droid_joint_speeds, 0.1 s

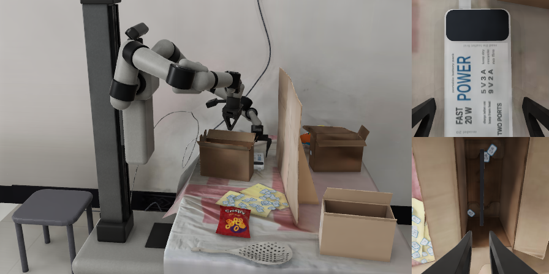R joints -75 34 -73 -106 -11 -17 -78, 362 27 222, -8 6 -100, 18 98 4, 18. L joints -38 48 -50 -78 5 1 -61, 473 205 32, 0 -48 -88, -100 0 0, 89. Camera 450 -1750 826, -10 93 -34, 99 11 0

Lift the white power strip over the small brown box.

[0.00, 0.00, 0.00, 0.00, 0.00, 0.00, 0.00, 0.79, 0.06, -0.14, 0.01, 0.12, -0.09, 0.00, 0.03, 0.04]
